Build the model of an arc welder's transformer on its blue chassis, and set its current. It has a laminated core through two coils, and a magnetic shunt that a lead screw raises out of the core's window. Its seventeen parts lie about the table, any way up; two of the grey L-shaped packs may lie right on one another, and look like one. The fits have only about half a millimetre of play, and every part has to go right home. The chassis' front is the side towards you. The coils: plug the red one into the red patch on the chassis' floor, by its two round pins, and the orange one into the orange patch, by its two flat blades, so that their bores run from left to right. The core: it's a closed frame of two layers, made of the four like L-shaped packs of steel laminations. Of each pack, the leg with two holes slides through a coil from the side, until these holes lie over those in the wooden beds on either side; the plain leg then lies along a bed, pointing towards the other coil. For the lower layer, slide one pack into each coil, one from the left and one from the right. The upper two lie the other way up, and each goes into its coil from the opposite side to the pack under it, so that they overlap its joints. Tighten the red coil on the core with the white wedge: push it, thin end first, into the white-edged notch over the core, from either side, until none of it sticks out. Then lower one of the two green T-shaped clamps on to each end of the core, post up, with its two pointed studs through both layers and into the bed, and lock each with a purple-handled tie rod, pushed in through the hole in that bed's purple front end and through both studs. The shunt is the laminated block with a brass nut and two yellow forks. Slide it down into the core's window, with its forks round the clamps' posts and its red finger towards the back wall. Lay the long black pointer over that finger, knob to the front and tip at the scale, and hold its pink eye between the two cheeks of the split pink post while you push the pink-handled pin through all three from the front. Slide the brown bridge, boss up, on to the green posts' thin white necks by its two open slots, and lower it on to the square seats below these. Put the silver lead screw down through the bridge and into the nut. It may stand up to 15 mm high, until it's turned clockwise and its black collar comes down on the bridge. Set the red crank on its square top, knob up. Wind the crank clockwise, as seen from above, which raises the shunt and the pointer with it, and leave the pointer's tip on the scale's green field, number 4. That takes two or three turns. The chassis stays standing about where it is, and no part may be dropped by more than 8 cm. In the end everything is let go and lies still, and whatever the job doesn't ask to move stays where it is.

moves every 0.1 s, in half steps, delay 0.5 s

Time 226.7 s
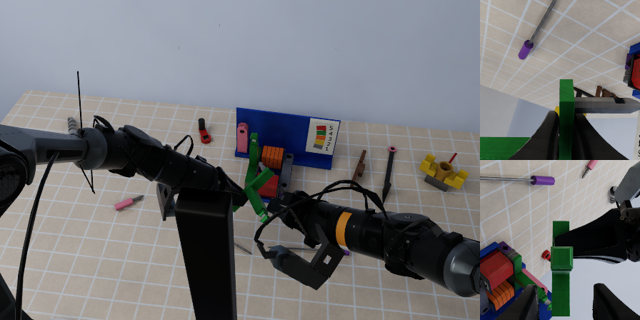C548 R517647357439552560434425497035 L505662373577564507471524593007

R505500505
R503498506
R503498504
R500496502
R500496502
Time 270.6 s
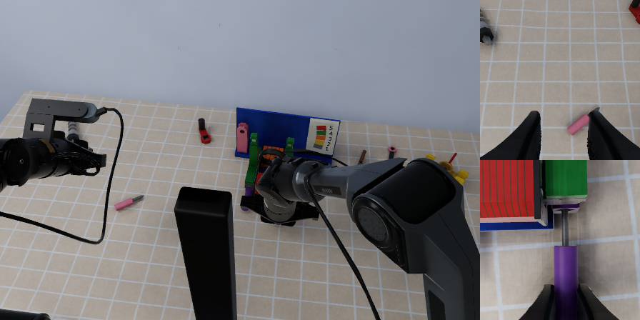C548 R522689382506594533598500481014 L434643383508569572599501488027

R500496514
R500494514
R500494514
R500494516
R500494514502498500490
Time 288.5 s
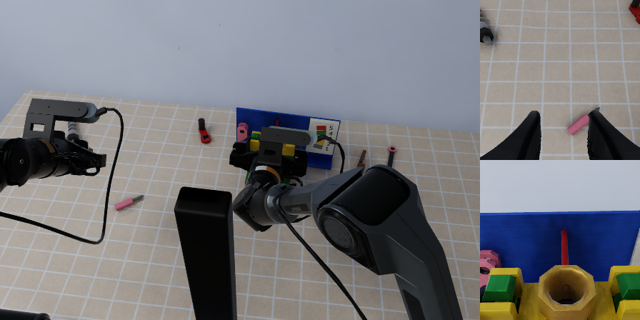C548 R519664411518532593598500482090 L434643383508569572599501488027

R499532492
R499528492
R499528494
R501530494
R501532494
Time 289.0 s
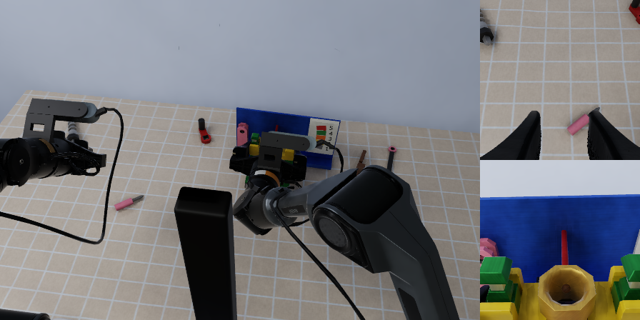C548 R519668411517533593598501482090 L434643383508569572599501488027

R501526494
R501526494
R501528494
R501530496
R501526496
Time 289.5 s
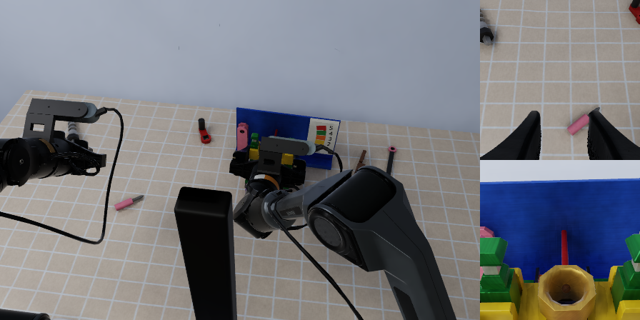C548 R519671411517533593598501482090 L434643383508569572599501488027

R501526496
R499528496
R500530498
R500524498
R500516498
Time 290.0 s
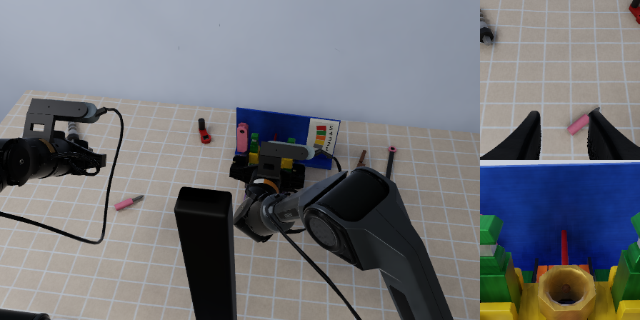C548 R519674411517533593598501482090 L434643383508569572599501488027

R499510496
R499510496
R499510496
R501510496
R502510498
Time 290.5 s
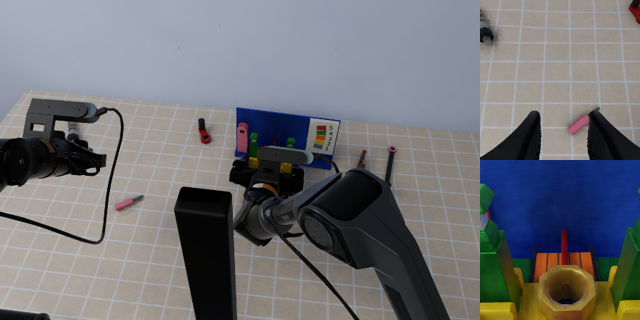C548 R518678411517534592598500482090 L434643383508569572599501488027

R502508498
R502508498
R502508498
R502508498
R502508498
R502508498
R500506498
R502506498
R502506498
R502506498
R500506498
R500506498
R500504498
R500504498
R500504500
R500504500
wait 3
R500504500498500500514 L501510508486516514506
R500504500498500500510 L502520514472530529506
R500504500498500500507 L503544520454556541500
R496494503 L503572522438572548500
R491476483 L507596517434588542500
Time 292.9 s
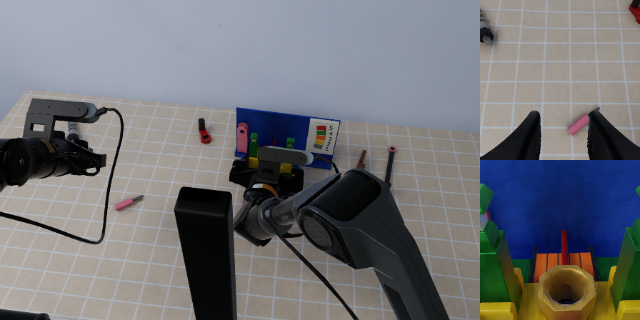C548 R518678411517534593598501482090 L434643383508569572599501488027

R491460465 L510612511430596533500
R489432455506498499500 L513620504442588519500
R487410453510496498500 L516628500453576507500
R513374478524496498500 L516610498470546501500
R539350502534496497500 L512588500484522498500
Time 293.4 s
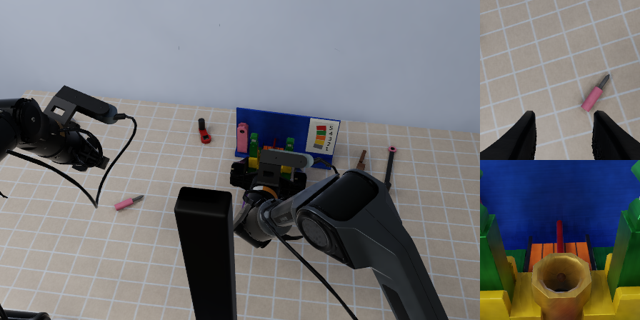C548 R519680411518536592598501480099 L435650387510586550588516456033

R569342526542496498500 L509550503496506499500
R585340540546494497500 L504528501
R597348542548492497500 L505514495
R603352539550488494500 L505510493
R610360530547484491500 L505510493
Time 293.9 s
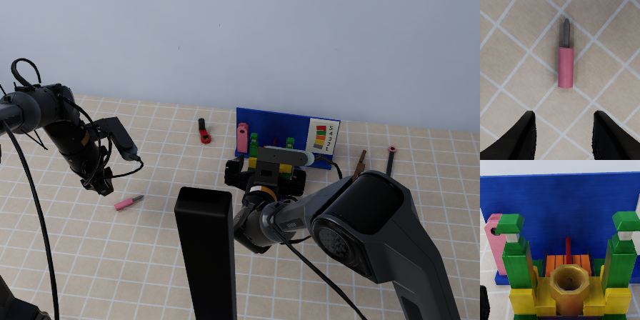C548 R517666403515532594599502484099 L437673388514598511552502415033

R614366521547480487500 L505508493
R618390504538474482500 L503508495
R618410490531468479500 L501506496
R609452471513464476500 L501504496
R601486458500462476500 L500500498
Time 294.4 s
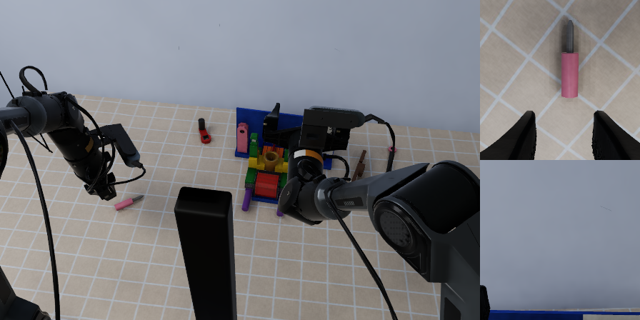C548 R535639412509505599599503490099 L437677389514598511552502414033

R591534444482464476500
R585568434468466479500
R574596426457472484500
R569612421452476487500
R559624420448480492500
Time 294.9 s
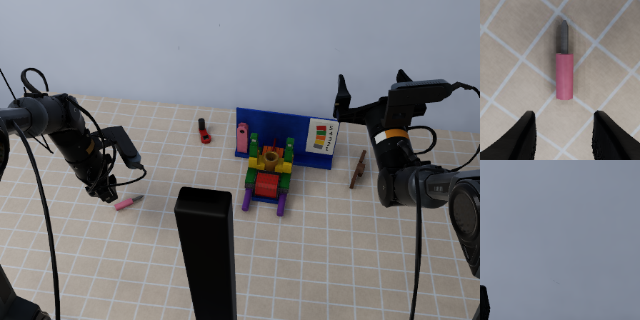C548 R562623413491488599599492508099 L437678389515598510552501414033

R555630421445484494500
R538646431443486499500
R527654439443486501500
R503640469456488501500
R489620496467490499500
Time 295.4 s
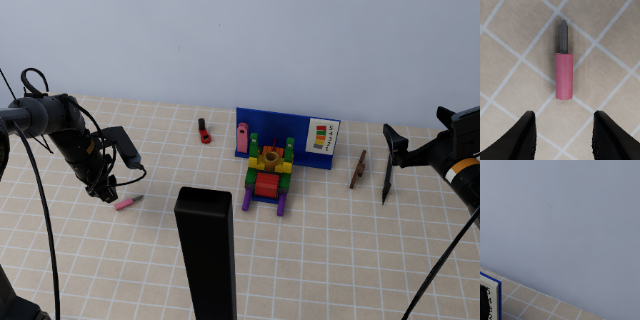C548 R581640399472514595594487530099 L437678389515598510552500414033

R484580525485494496500
R482552539497496494500
R491522532
R499506520
R503498510
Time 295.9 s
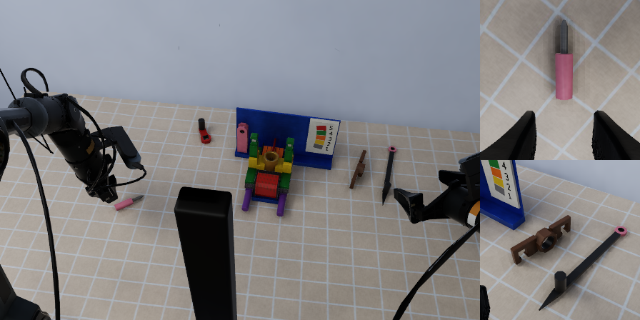C548 R587669387463547580591500542099 L437678389515598510552500414033

R505496507
R505496505
R505496505
R503498506
R503498504
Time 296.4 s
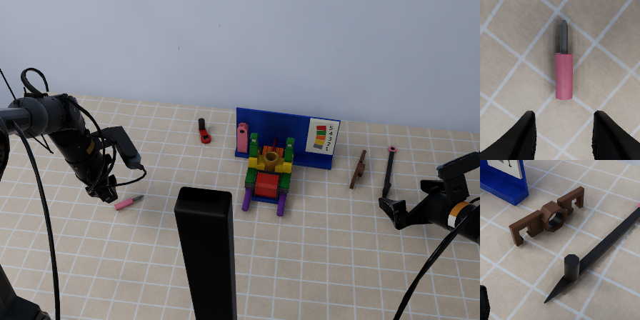C548 R583679391461551577590502544099 L437678389515598510552500414033

hold
hold
hold
R500500500498500500460
R500502500498500500460
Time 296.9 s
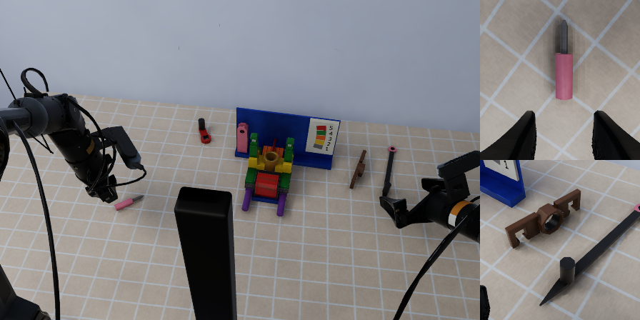C548 R584678392462551577590500544099 L437678389515598510552500414033

R497508507500500502460
R492512513500500502469
R491516518500500502482
R489514522502500500495
R491514522
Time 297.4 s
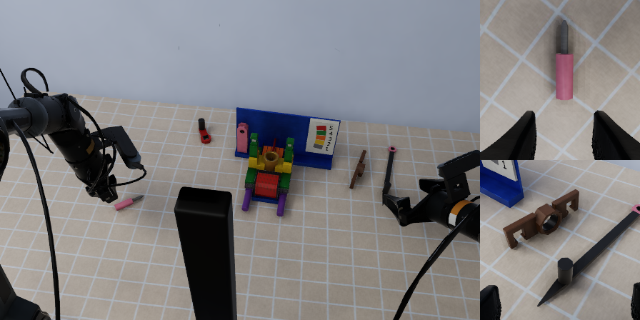C548 R584678392462551577590500544074 L437678389515598510552501414033

R491516522
R493516521
R493518521
R491516524
R490516526
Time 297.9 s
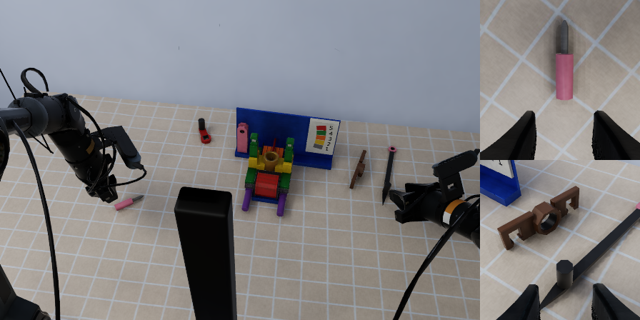C548 R583681395462551577590501544034 L437678389515598510552501414033

R488514526
R490514526
R493510517
R497504509
hold
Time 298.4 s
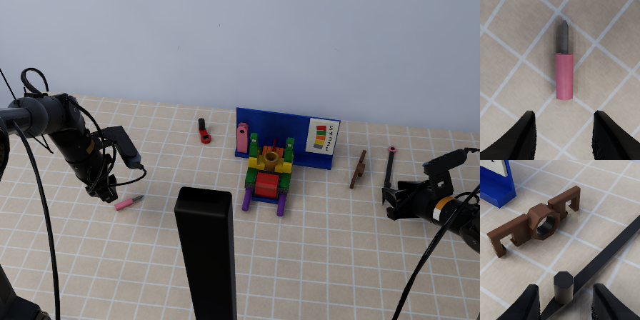C548 R581685399462551577590500544034 L437678389515598510552501414033

hold
hold
R502500500500500500467
R502500500500500502467
R502500500500500502482
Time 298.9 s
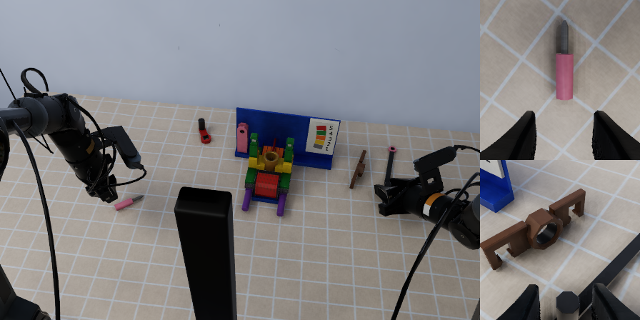C548 R579687403462551577590500544034 L437678389515598510552501414033

R500500500500500500488
R500500500500500502488
R500500500500500502488
hold
hold
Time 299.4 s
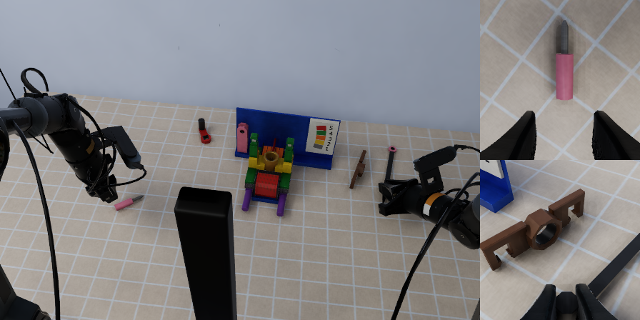C548 R579687403462551577590500544013 L437678389515598510552501414033

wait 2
L504518501
L507536503
L509550505498498500500
L510556500
L510550498
L510542498
L508538497
L508536497
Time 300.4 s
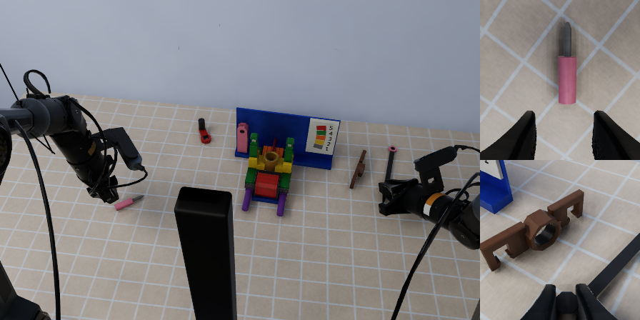C548 R579687403462551577590501544013 L438681389515598510552501414033

L505526495
L505516493
L503510493
L503508491
L503508491
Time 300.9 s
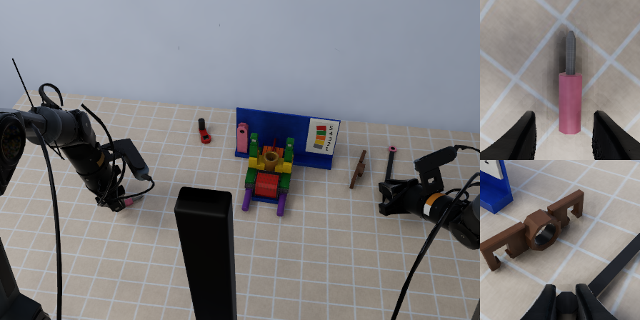C548 R579687403462551577590501544013 L439689390515598510552500415033

L503508491
L501508494
L499504496
hold
hold
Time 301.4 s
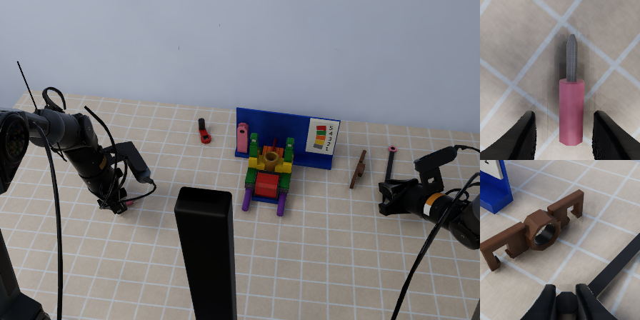C548 R579687403462551577590501544013 L439691391515598510552501415033

hold
L500500500500500500472
L500500500500500500472
L500500500500500500486
L500500500500500500493
L500500500500500500493
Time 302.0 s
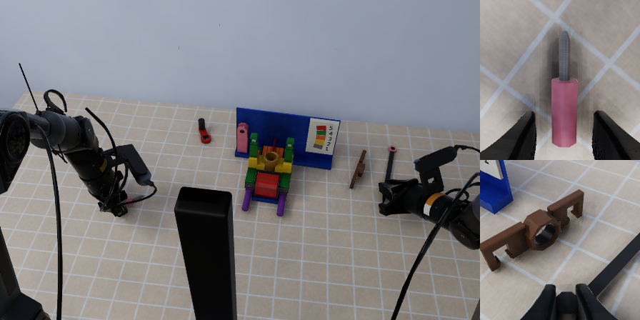C548 R579687403462551577590501544013 L440692390515598509552500415033

L500500500500500500493
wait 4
R500474500 L500476500
R500448500 L500452500
R500410512509494491490 L520422511499492492490
R500382524519490479490 L538402521498482486490
R481366533534474454490 L579402528494466473490
R459360537543460435490 L614406533488452459490
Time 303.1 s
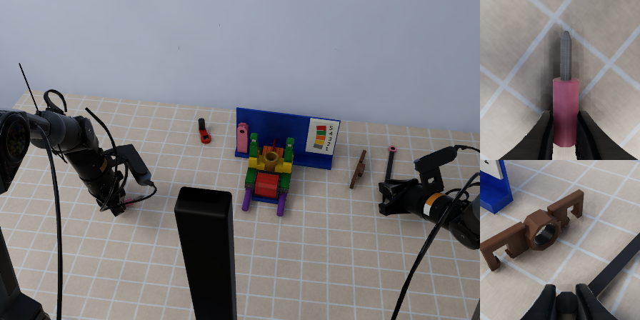C548 R579687403462550577590501544013 L440692390515598509552500415013

R434384532547448420490 L641420533480444450490
R419408526547442412490 L651428534475442445490
R410442522547440408490 L654444529467444444490
R408460518547440408490 L656452527461446443490
R405478516549438410490 L654464529455450444490
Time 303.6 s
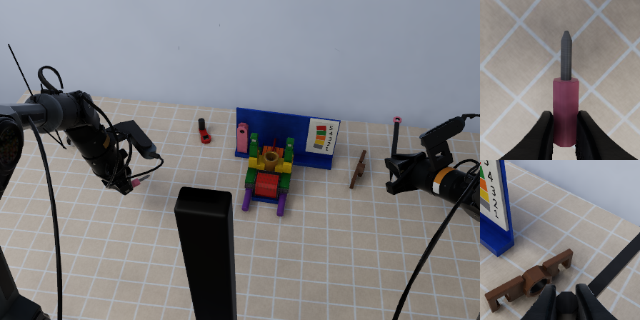C548 R578668407461546580585484550013 L447678394523597510561493421013

R405488514549438412490 L652472531453452444490
R403504515552436413490 L624498532459462456490
R403522515552436415490 L598518532466470465490
R407544516549438422490 L559530531483482480490
R414558517545442426490 L531534534492490489490
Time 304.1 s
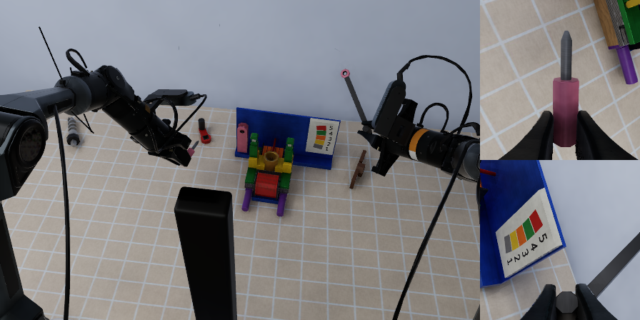C548 R561654413453546575532429563013 L478667401553585508577456454013

R439560523534458446490 L517516544501496496490
R464560528525472464490 L514500551
R488550528513488482490 L510488537
R500542524509496491490 L505488517
R500520516506500497490 L500490502
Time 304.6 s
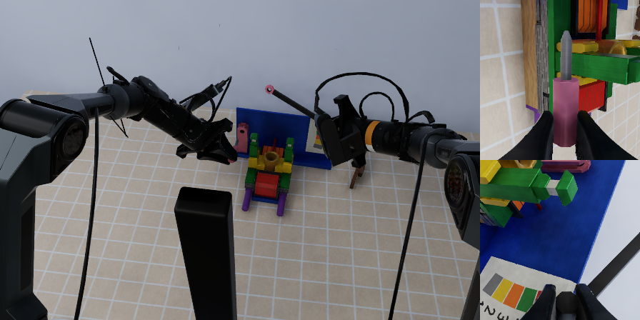C548 R540658415445550567461414532013 L499672406571571503570430486013

R500504510 L500492498
R499494508 L500492498
R499490506 L500490498
R499492504 L500492500
R498494502 L500494500
